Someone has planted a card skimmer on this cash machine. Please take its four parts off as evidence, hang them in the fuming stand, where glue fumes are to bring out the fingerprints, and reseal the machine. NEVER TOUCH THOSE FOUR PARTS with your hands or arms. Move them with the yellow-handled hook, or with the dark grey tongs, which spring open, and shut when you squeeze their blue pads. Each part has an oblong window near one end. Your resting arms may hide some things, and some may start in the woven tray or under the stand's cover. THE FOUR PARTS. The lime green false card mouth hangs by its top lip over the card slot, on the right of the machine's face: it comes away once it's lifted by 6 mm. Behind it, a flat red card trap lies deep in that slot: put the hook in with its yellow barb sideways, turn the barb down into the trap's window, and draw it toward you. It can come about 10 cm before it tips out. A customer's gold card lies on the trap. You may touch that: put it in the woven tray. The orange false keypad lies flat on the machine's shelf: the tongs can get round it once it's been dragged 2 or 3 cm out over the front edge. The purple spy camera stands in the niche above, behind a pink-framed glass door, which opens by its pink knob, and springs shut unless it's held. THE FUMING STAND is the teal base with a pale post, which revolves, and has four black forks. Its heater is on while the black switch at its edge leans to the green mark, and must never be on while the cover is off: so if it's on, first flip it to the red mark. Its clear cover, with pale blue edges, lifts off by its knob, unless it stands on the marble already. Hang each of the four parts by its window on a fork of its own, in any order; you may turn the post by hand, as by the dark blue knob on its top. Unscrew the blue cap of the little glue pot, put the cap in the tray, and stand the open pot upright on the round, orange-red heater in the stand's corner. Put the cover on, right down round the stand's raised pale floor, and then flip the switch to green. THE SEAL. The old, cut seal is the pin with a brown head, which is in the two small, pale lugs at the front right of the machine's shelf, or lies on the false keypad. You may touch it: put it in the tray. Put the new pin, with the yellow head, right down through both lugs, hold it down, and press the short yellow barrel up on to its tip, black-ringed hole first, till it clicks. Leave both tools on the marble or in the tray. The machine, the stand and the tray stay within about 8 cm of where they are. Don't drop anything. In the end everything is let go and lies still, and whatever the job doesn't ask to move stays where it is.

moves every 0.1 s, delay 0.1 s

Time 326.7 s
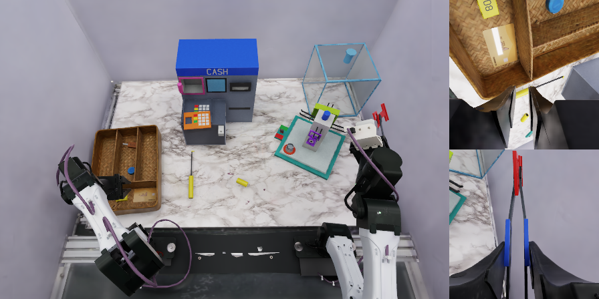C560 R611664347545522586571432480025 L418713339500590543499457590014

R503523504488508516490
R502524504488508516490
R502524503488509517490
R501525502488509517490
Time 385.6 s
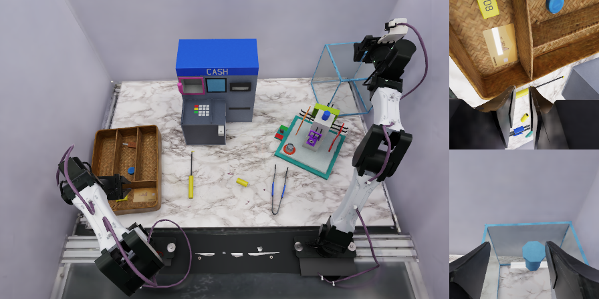C560 R628662453496499600600498504065 L418713339499590543499457590014

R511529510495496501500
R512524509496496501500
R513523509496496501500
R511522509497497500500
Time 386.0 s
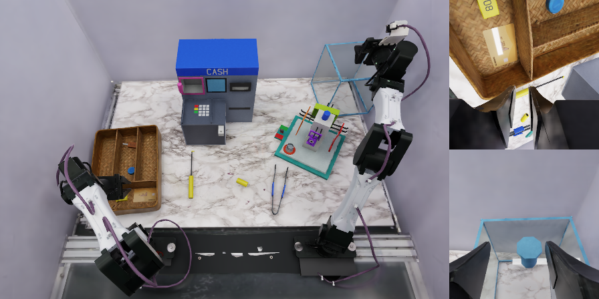C560 R630665454494501600600499506065 L418713339499590543499457590014

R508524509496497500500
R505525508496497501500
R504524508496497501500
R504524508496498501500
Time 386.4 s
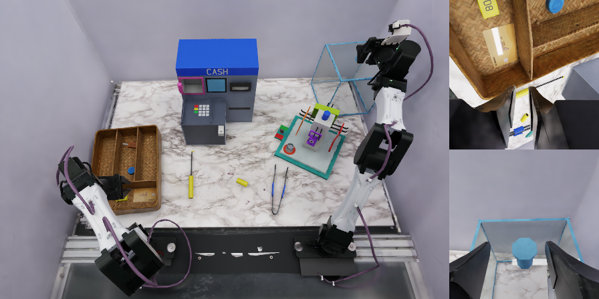C560 R631665454493501600600499507065 L418713339499590543499457590014

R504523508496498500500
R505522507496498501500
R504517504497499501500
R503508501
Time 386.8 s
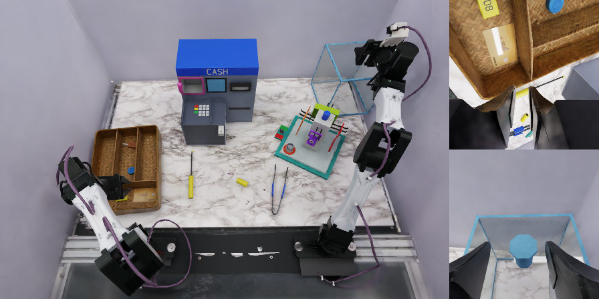C560 R632670456491504600600501509065 L418713339499590543499457590014

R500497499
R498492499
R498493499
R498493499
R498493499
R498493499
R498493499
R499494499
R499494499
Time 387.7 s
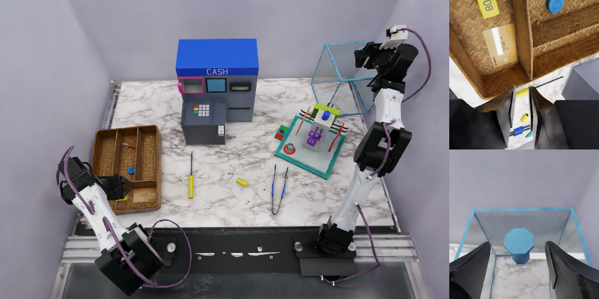C560 R633673456491506599600501509065 L418713339499590543499457590014

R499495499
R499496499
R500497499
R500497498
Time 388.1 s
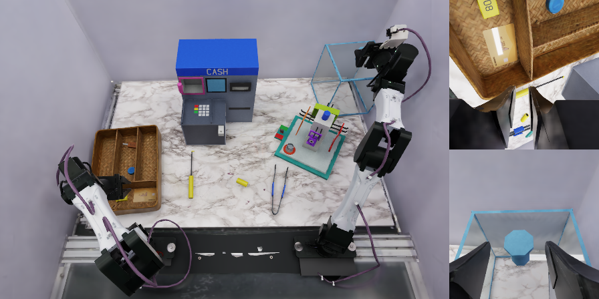C560 R633672456491505599600501509065 L418713339499590543499457590014

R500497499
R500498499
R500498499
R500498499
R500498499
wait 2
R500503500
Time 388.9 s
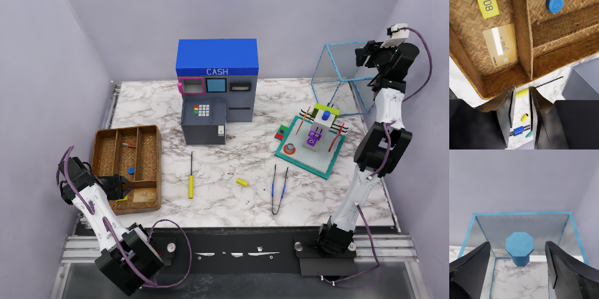C560 R633670456491504600600500509065 L418713339499590543499457590014

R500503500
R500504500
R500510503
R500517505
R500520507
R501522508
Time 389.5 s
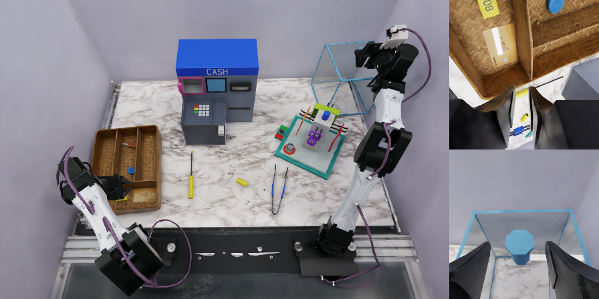C560 R633672456491504599600501509065 L418713339499590543499457590014

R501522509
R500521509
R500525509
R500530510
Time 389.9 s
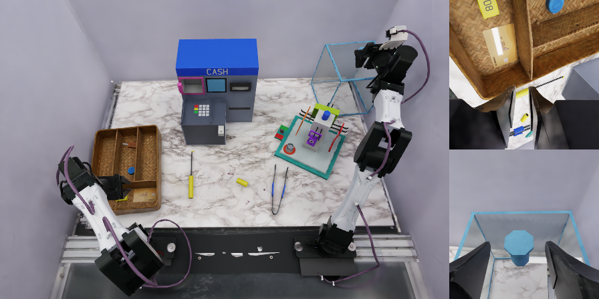C560 R633672456491502600600499509065 L418713339499590543499457590014

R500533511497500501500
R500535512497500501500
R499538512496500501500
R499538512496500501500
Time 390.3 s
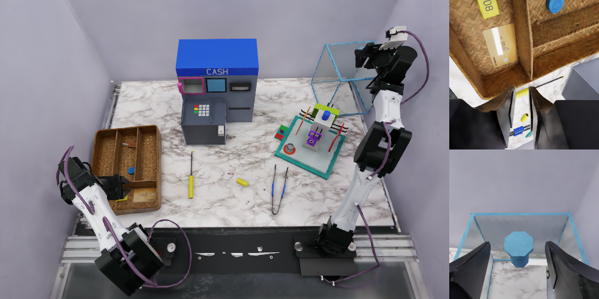C560 R633671456491501600600498509065 L418713339499590543499457590014

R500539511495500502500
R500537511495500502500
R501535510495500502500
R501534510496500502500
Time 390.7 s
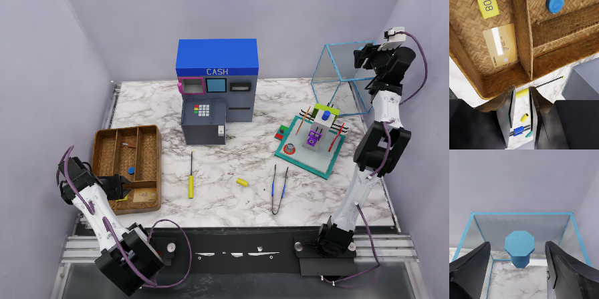C560 R632673457491501600600498509065 L418713339499590543499457590014

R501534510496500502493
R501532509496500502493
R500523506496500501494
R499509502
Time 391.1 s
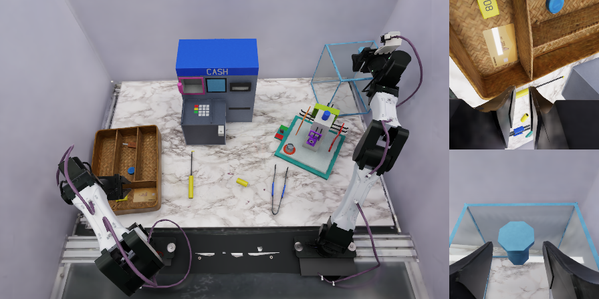C560 R633681459491504599600500509058 L418713339499590543499457590014

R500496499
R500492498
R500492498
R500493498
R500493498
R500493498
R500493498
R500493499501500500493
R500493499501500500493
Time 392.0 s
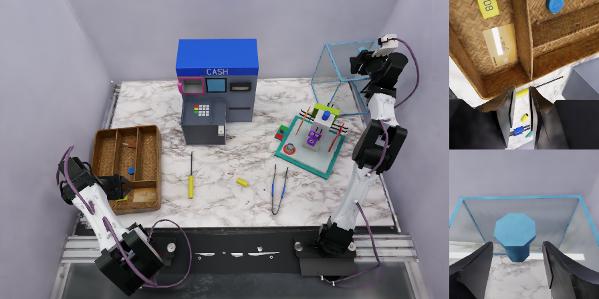C560 R632683459491505599600500509057 L418713339499590543499457590014

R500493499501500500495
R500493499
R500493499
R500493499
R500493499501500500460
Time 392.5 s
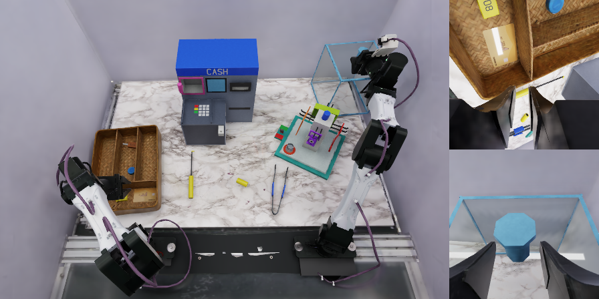C560 R632683459491506599600500509051 L418713339499590543499457590014

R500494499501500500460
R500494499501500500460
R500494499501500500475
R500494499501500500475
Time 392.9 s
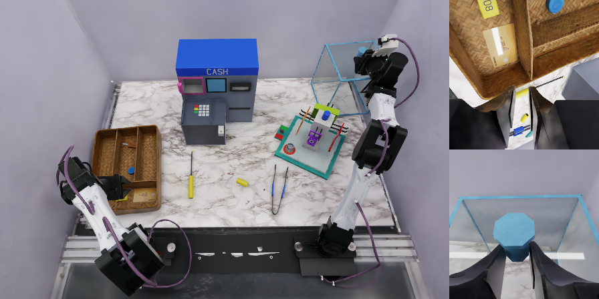C560 R633683459491506599600500509026 L418713339499590543499457590014

R500494499501500500475
R500495499
R500495499
R499495499
R499495500
R499495500
R500495500
R500495500
R500495500
R500495500
R500495500
R500496500
R500496500
R500495500
R500496500
R500496500
R500496500
R500496500
R500496500
R500496500
R500496500
R500496500
R499496500
R500496500
R500496500
R500496500
R497477499502500499490
R495458498503500499490
R493440493506500499490
